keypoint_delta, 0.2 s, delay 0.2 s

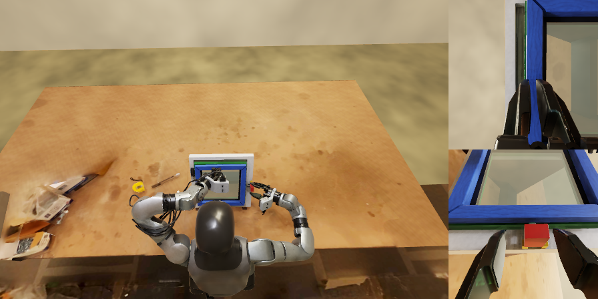R 133 874 355, -86 26 44, 0 -86 50, 49. L -20 767 393, 48 44 75, -1 86 -50, 7. Camera 1034, 0 84 55, 100 0 0

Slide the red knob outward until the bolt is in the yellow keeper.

R503496501501504502502496505 L496507509500499502500507498
